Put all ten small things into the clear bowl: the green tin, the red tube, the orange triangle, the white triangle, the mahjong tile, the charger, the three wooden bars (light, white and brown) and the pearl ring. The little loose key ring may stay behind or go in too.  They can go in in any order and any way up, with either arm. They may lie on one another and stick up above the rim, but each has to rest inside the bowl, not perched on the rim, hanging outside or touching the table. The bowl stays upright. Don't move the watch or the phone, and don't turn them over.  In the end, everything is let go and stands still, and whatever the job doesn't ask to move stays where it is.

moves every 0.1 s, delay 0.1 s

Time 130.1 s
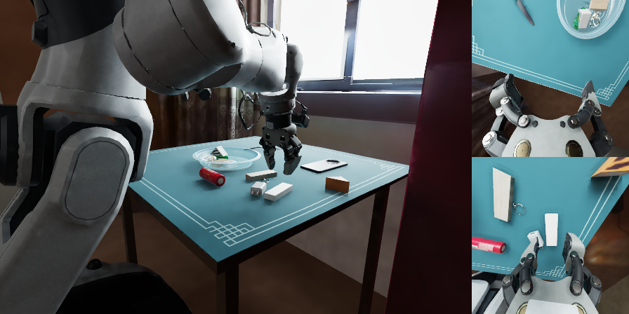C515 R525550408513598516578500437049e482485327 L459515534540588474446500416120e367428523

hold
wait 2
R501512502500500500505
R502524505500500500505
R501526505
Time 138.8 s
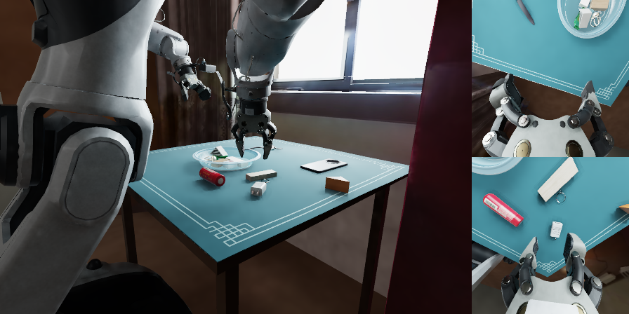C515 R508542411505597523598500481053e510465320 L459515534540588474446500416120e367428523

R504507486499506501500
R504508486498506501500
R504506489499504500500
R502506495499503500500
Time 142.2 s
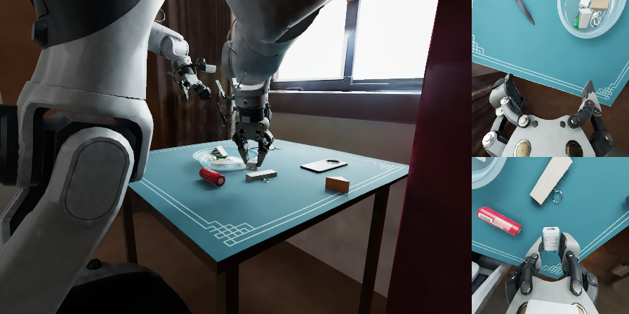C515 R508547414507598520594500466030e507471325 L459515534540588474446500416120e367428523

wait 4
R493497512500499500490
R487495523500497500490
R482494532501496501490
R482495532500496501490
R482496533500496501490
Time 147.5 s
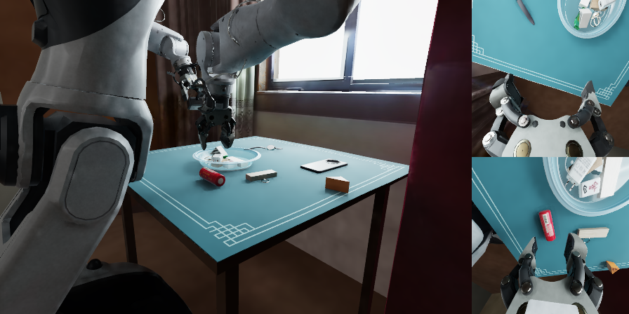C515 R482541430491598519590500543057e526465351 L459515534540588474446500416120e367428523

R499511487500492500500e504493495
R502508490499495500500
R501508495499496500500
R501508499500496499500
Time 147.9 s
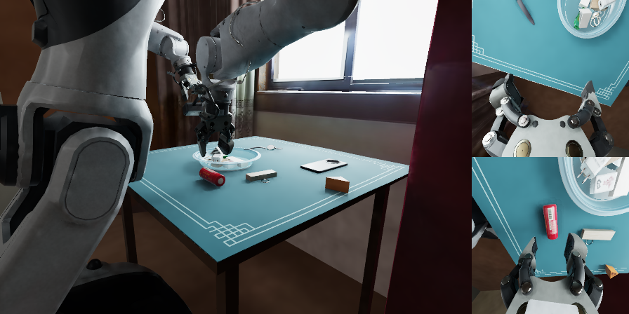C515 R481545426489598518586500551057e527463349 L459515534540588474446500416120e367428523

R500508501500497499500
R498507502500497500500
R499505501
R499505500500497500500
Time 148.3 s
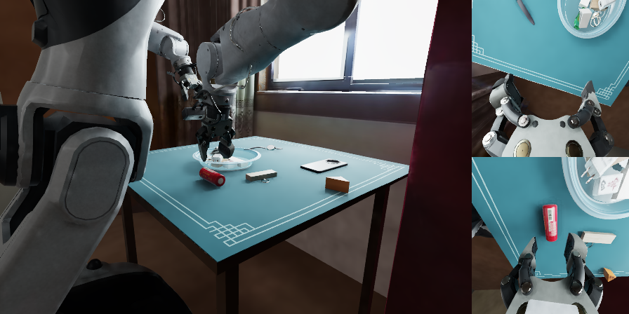C515 R481547426489598518584500555057e527463350 L459515534540588474446500416120e367428523

R498506501500497500500
R498504501
R498502501
hold
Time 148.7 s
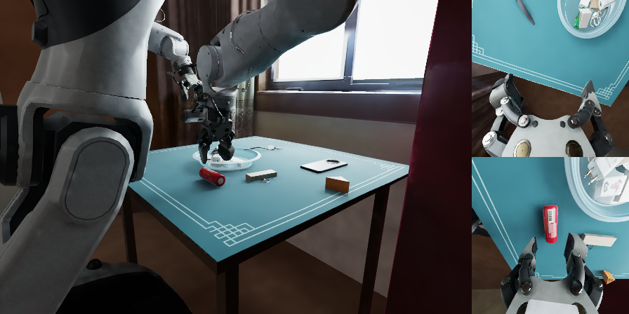C515 R481549426489598517582500557057e527464351 L459515534540588474446500416120e367428523

hold
R498513502500498500500
R497524505500497500500
R496527504
R496523504
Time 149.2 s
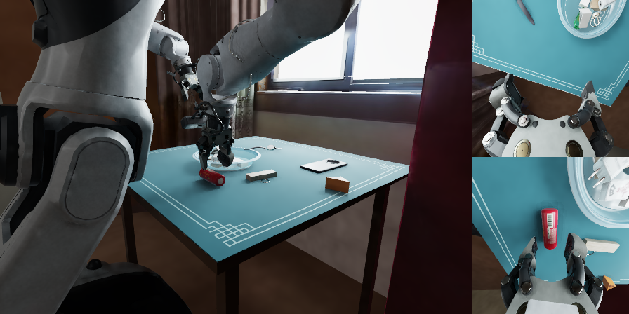C515 R481554427488598518581499558057e526466352 L459515534540588474446500416120e367428523

R496517502
R497513501
R498507501500499501460
R498503500500499501460
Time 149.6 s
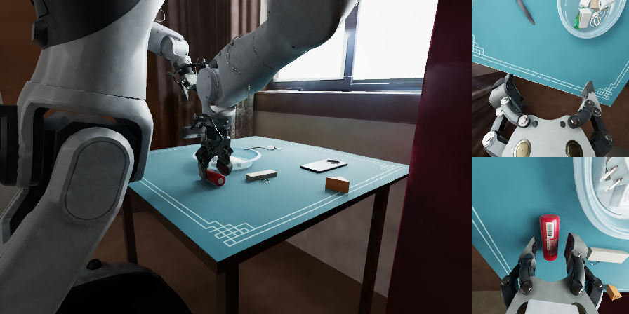C515 R480561428488598517581499559051e524468355 L459515534540588474446500416120e367428523

R499501500500500500460
R500500500499500500468
R500500500499500500468
R500500500500500500468
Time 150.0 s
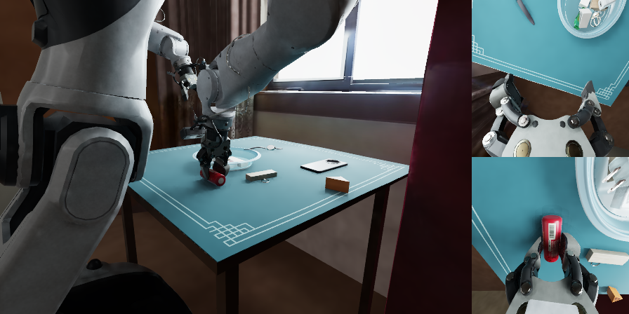C515 R480561429487598517581500559033e524468355 L459515534540588474446500416120e367428523

R500485500
R500471500
R505462514
R510462525
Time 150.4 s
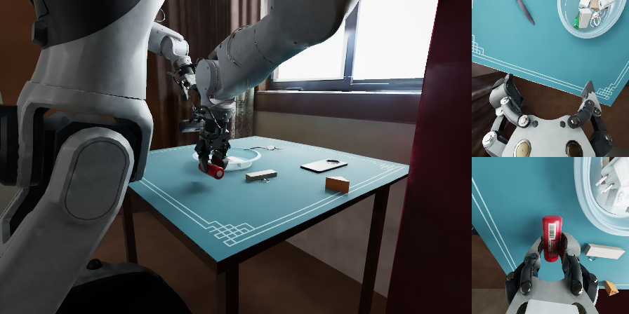C515 R479554428487598516581501559033e525467354 L459515534540588474446500416120e367428523

R508476521e502499509
R503490510e498503502
hold
hold
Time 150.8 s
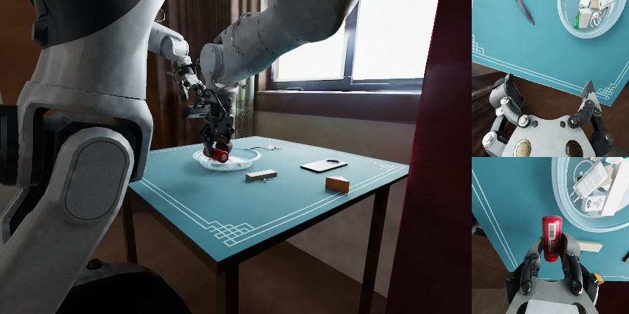C515 R482546434487598517581500559033e526465357 L459515534540588474446500416121e367428523

hold
hold
R503498512
R507495524500499500490
R510494533
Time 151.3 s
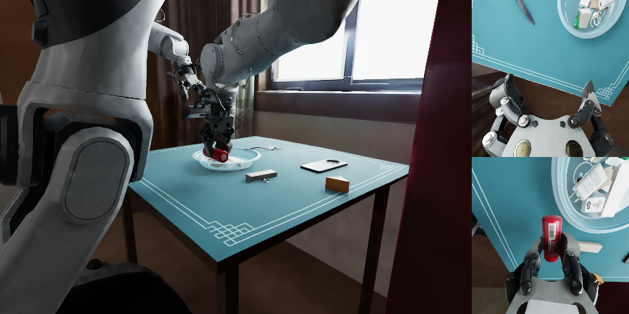C515 R482546436487598516580501560033e526466358 L459515534540588474446500416121e367428523

R511494535
R511496535
R511496535500499499490
R510497535
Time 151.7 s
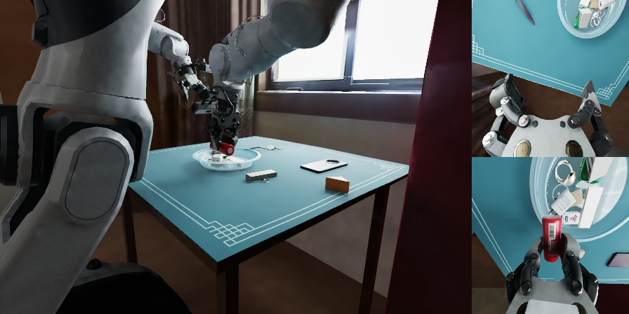C515 R486545449487598516580501560032e525466368 L459515534540588474446500416121e367428523

R510497535
R510498535
R510498535501499500490
R509498535
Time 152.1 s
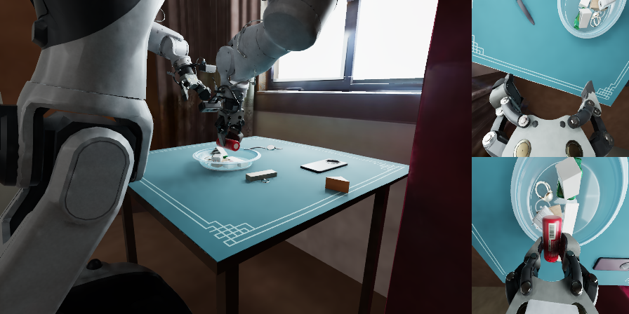C515 R490544461487598516579500561032e523466379 L459515534540588474446500416121e367428523

R510499535
R509501535
R509503535
R508510531
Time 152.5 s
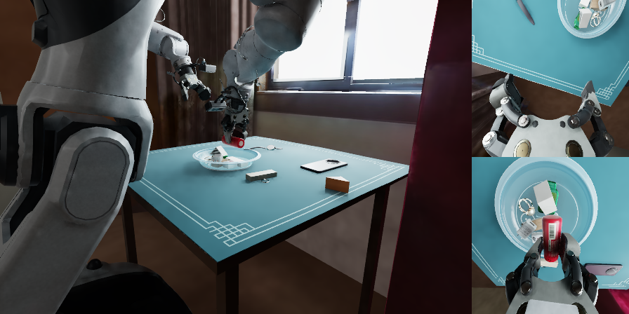C515 R494545474487598516579500562032e520465390 L459515534540588474446500416121e367428523

R507516528500499500490
R504520516
R501520507
R499517501
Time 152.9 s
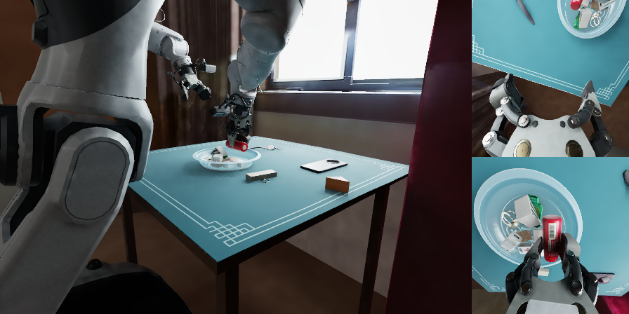C515 R497551483487598516578500563032e514465398 L459515534540588474446500416121e367428523

R499514500
R499507501500500500514
R499503500500500500513
R499500500500500500512
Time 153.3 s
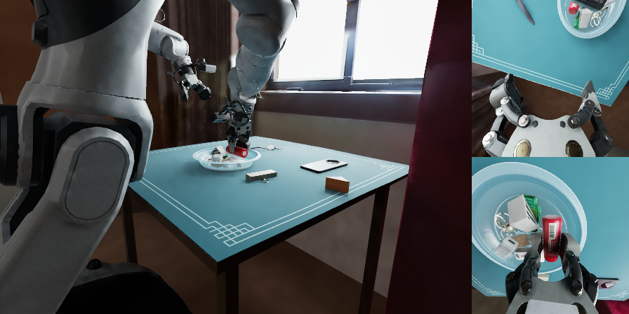C515 R497556483487598516578500562038e512466400 L459515534540588474446500416121e367428523

hold
hold
hold
hold
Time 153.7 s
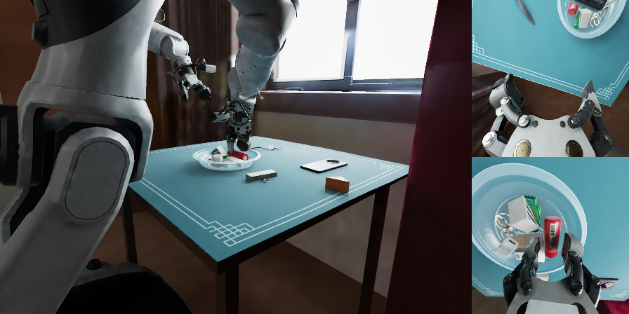C515 R497556483487598516578500563045e512465399 L459515534540588474446500416121e367428523

R500486499
R500471499
R507467496502492500500
R512474489502484500500
R511487490500489499500
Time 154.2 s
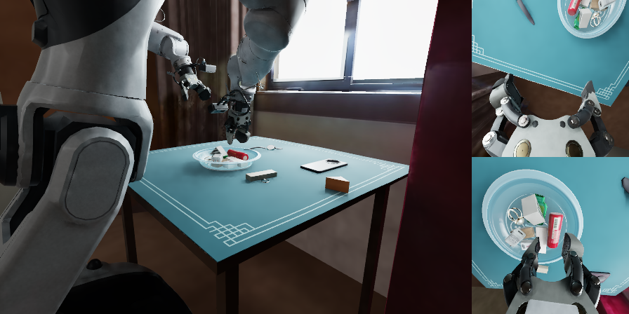C515 R496547481485598515572500569045e516463397 L459515534540588474446500416121e367428523

R506495497
hold
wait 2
R506497491500492500509
R511495481500484500509
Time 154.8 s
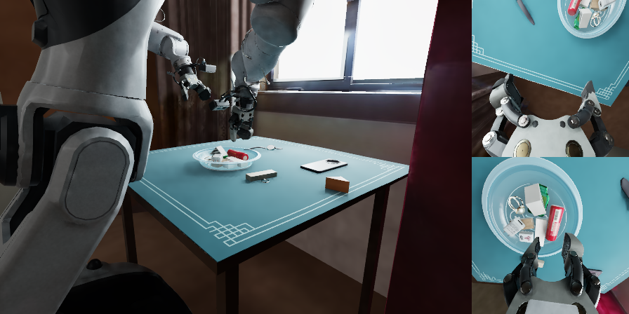C515 R498544479484598514566500575046e520461395 L459515534540588474446500416121e367428523

R517495476501482500506
R517496476500482500500
R517498475500481499500
R517498476500481499500
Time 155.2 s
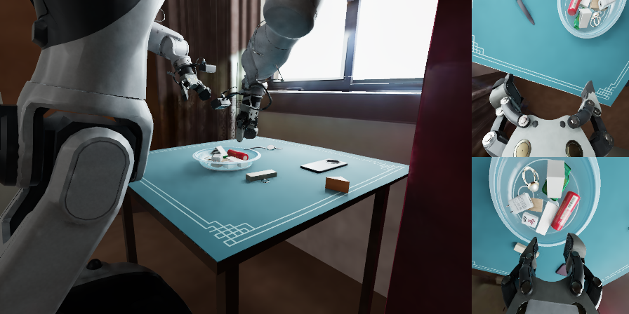C515 R503542470481598509543500590053e525457389 L459515534540588474446500416121e367428523

R516499475500482500500e519469493
R517499476500482500500e521452502
R524498474500480497500
R524498474500480497500
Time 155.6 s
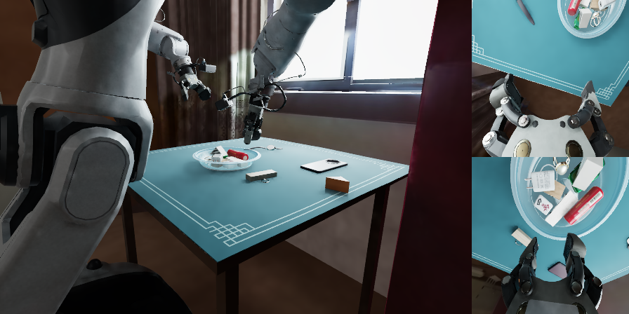C515 R507542460478597504517499599053e531447387 L459515534540588474446500416121e367428523

R519499474499481499500e508471499
R518500474499481499500e506474500
R518501476500481499500
R516502476500482499500
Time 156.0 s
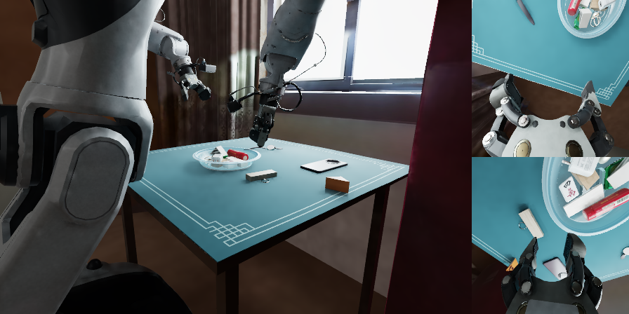C515 R514542450479598498488499599053e534435387 L459515534540588474446500416121e367428523

R510501485500490499500
R507503487499491500500e498481510
R506506488500489501500e496480515
R511506486499488498500
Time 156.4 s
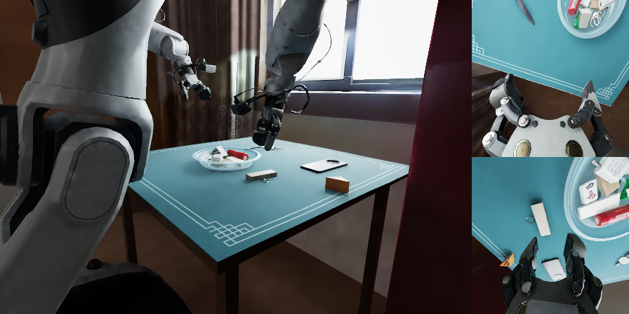C515 R517544443479598495471499596053e535430388 L459515534540588474446500416121e367428523

R507504491500492499500
R501505496500494500500
R499506498500494500500e495497511
R498507499500494500500e494497513
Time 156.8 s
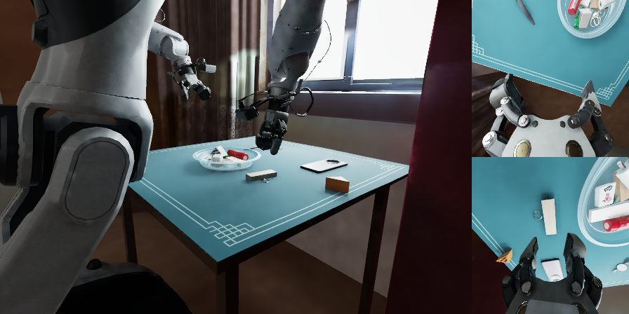C515 R519546440481598492460499592053e534426390 L459515534540588474446500416121e367428523

R500507498499495499500
R500504500500497500500
R498505500500496501500
R498507499500495500500
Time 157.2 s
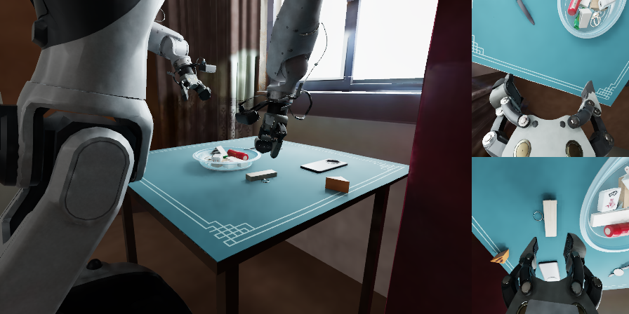C515 R519548440481598491454500589053e532426394 L459515534540588474446500416121e367428523

R498505499
R498502500
hold
hold
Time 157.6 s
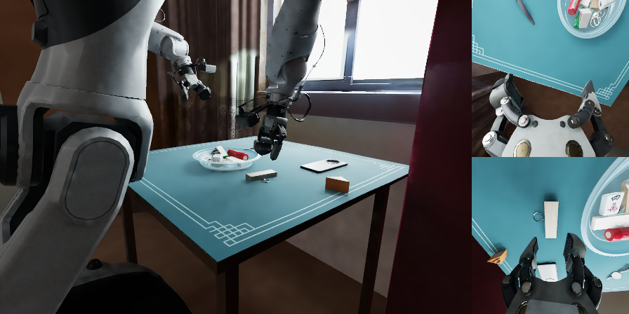C515 R519549439482598490452500587053e532427395 L459515534540588474446500416121e367428523

R498513500
R497525499500501500500
R495528497
R495524497
R496518498
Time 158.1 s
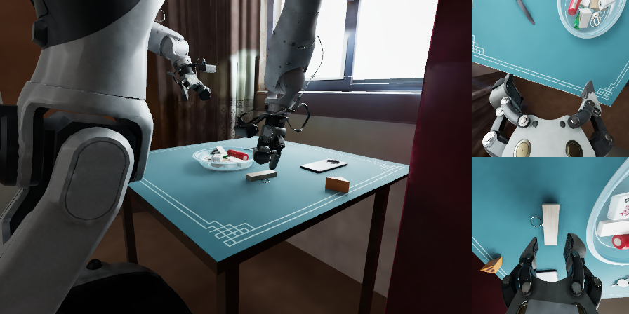C515 R518557439482598490452500588053e531433396 L459515534540588474446500416121e367428523

R497514498
R498507499500500500460
R499503500500500500460
R499501500500500500460
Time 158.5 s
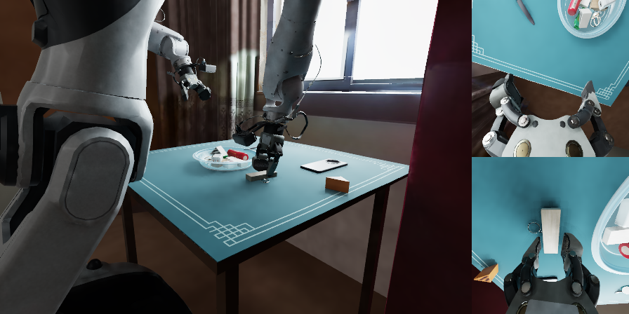C515 R517562439482598490452500588036e529436397 L459515534540588474446500416121e367428523

R499501500500500501471
R499501500500500501471
R499501500500500500471
R499486500
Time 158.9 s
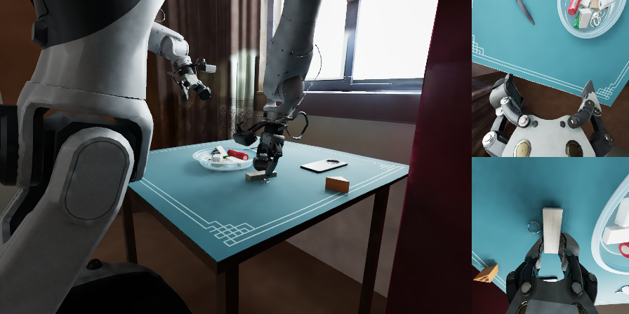C515 R517562439482598490453500588029e530436397 L459515534540588474446500416121e367428523

R499471500
R496459510501497500490
R492457518501495500490
R492473514501496500490
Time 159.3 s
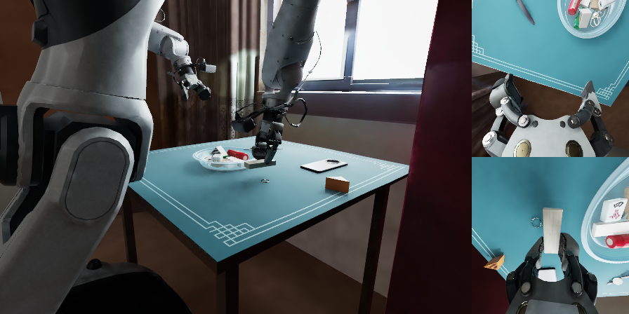C515 R516551440482598489450500587029e531429396 L459515534540588474446500416121e367428523

R497490507
hold
hold
hold
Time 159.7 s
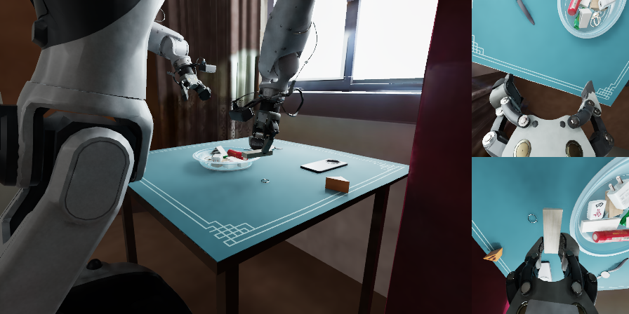C515 R514546442482598490448500586029e531425397 L459515534540588474446500416121e367428523

R493494509500498500490
R487488517500497500490
R481487526500496501490
R481491529500495500490
R479496530501495500490
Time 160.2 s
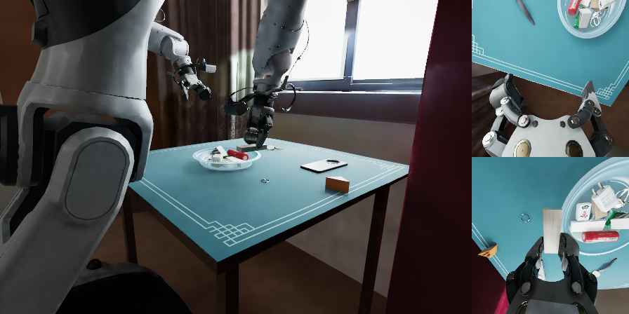C515 R510543449483598488445500583029e528424402 L459515534540588474446500416121e367428523

R477500528500495500490
R479507526500495500490e476507527
R479512526500495501490e474511527
R487518515500496500490
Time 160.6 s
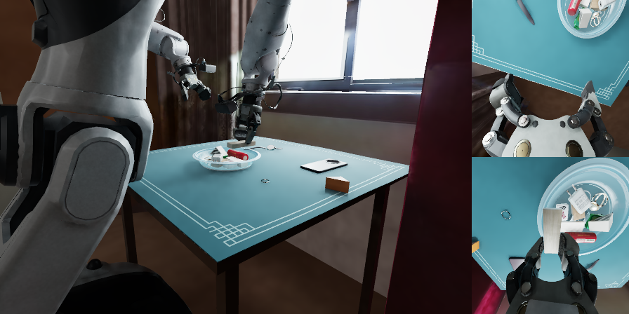C515 R502543460483598488440500580029e520426411 L459515534540588474446500416121e367428523

R493521507
R497519501
R498514500
R498508500500500501514
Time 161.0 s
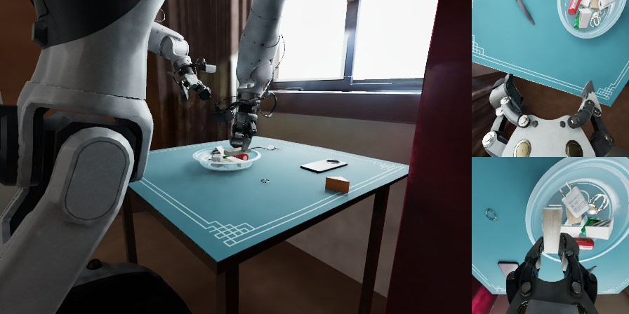C515 R500550463484598488438500578029e515432415 L459515534540588474446500416121e367428523

R499503499500500501513
R499501500500500500511
hold
hold
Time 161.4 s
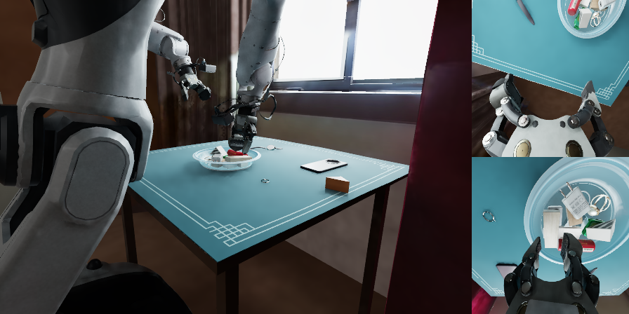C515 R500551463484598488438500578041e515433415 L459515534540588474446500416121e367428523

hold
hold
R499488499
R500476500
R511468496501505499500
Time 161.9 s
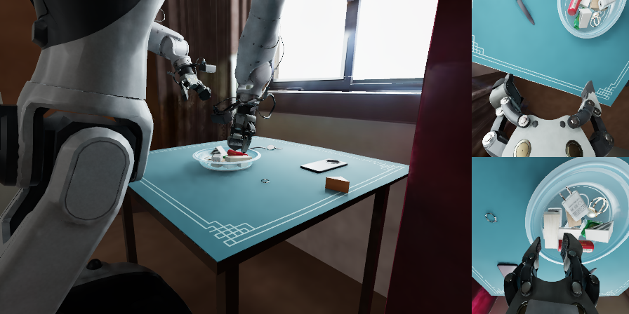C515 R499549463484598487438500578041e516431415 L459515534540588474446500416121e367428523

R520468490501511498500
R516480491501508499500
R507492498
hold
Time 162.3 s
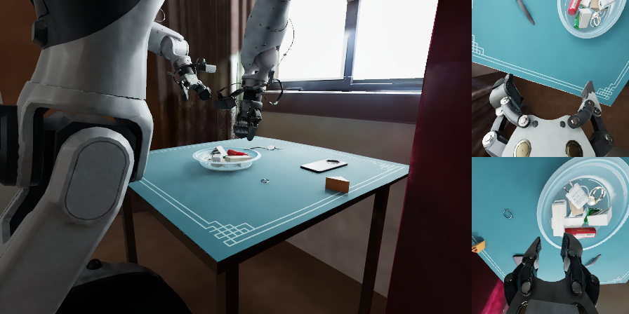C515 R504540460484598489445501584041e522423410 L459515534540588474446500416121e367428523

hold
hold
R511497493501505500513
R522496484501511499513
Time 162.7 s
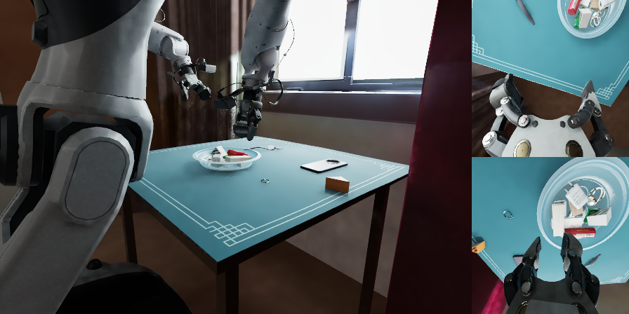C515 R504540460484598490446500584043e523423408 L459515534540588474446500416121e367428523

R530495478501514498508
R529495478501514498500e515486477
R529495478501514498500e512485480
R532496477500513497500
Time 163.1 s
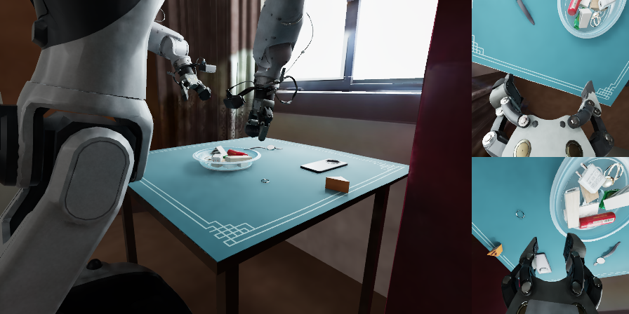C515 R514538452485599494462499593053e529420400 L459515534540588474446500416121e367428523

R532497477500514497500
R531498477501514497500
R530499476500514498500
R530499476500514498500e507491481
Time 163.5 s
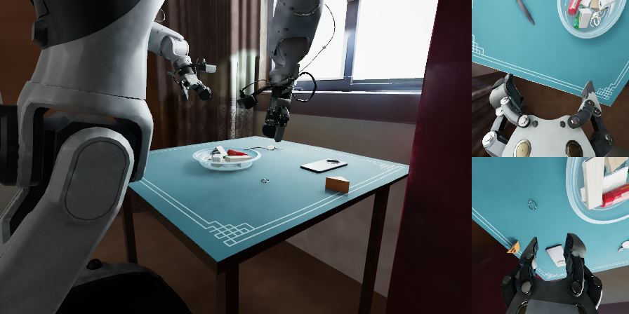C515 R525537443488599498480500598053e533416391 L459515534540588474446500416121e367428523

R530500477500514498500e505491483
R531499476500513497500
R531499477500514497500
R530500477500514498500
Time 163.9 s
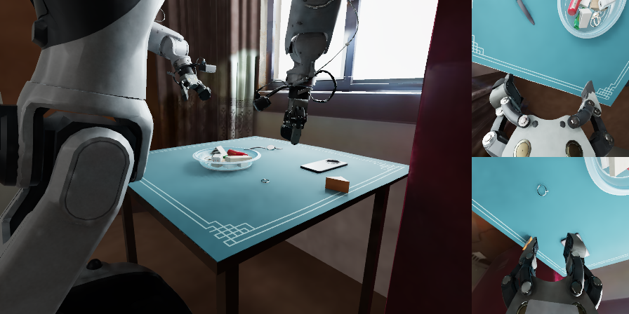C515 R537537434491600500500500600053e536414383 L459515534540588474446500416121e367428523

R530500477500514498500
R531500477500514497500
R531500477500514497500
R531501477499514497500e502498488
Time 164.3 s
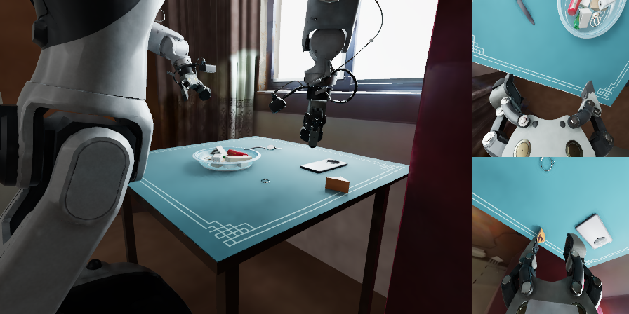C515 R548537426494600501519500598053e538414375 L459515534540588474446500416121e367428523

R531504477499514497500e502500491
R529505480499513497500
R519504486500509499500
R512510490500507499500
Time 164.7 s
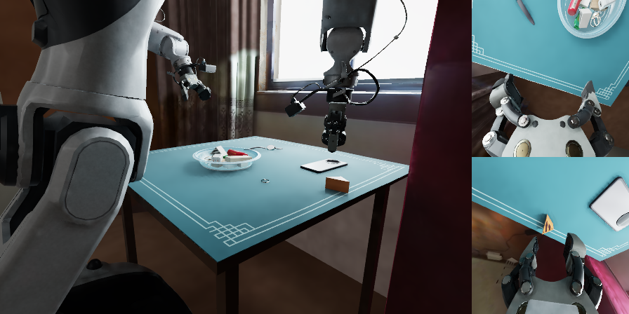C515 R559538418498600501536500593053e539415371 L459515534540588474446500416121e367428523

R509514492499507499500
R507514491499507499500
R506510494499505499500
R503509497500504500500
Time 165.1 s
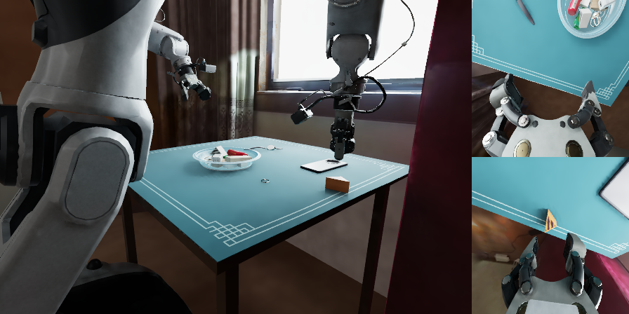C515 R562543415499600501544500590053e539418371 L459515534540588474446500416121e367428523

R501509499500503500500
R500509500500503500500
R500508500499503500500
R500505501
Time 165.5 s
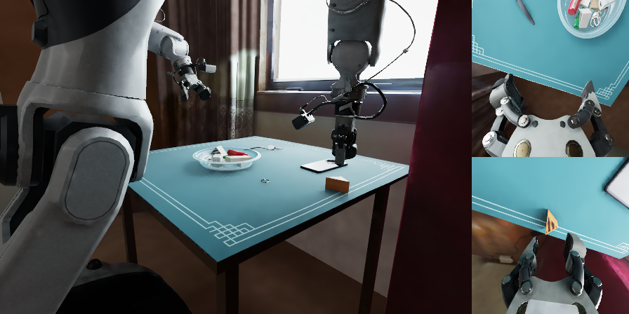C515 R563546414499600501549500587053e539420371 L459515534540588474446500416121e367428523

R499505501500501499500
R500506500500502499500
R498505500
R500502500
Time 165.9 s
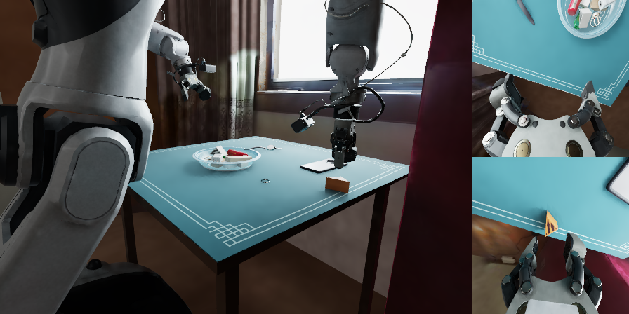C515 R563548414500600500551500586053e539422372 L459515534540588474446500416121e367428523

hold
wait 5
R500513501500502500500
R501525502500504500500
R499528500500503501500
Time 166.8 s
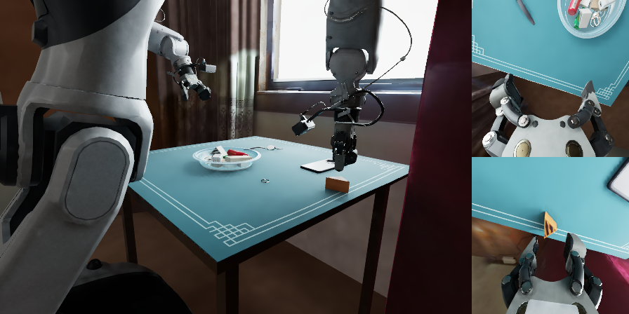C515 R564551415501600500553499585053e539424373 L459515534540588474446500416121e367428523

R499524500
R500518499
R500514500
R500507500499500500460
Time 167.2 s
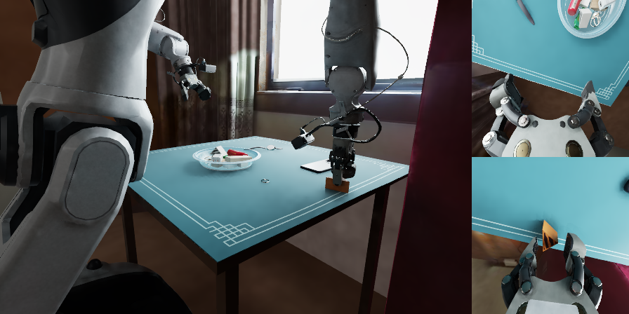C515 R564560415500600501555500584053e538431376 L459515534540588474446500416121e367428523

R500502500500500500460
R500500500500500500460
R500500499500501500469
R500500499500501500469
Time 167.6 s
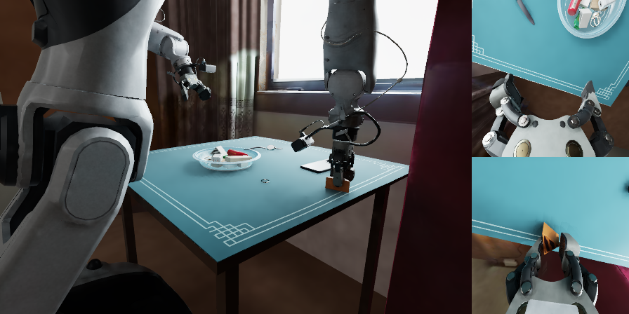C515 R564561415500600500555500584031e538433377 L459515534540588474446500416121e367428523

R500500499500500500469
R500485499
R500470499
R495460506
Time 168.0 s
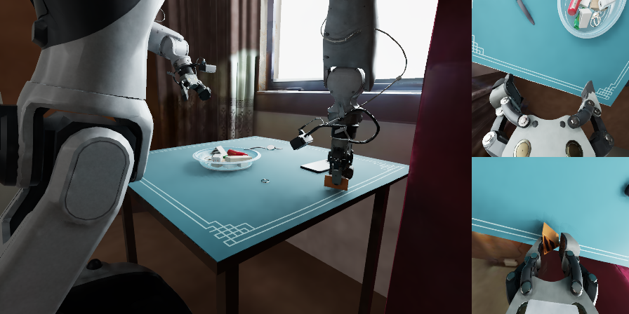C515 R563558415499600500554500584031e538430376 L459515534540588474446500416121e367428523

R488459512e503472485
R489475510e502485489
R497490505
R501499498
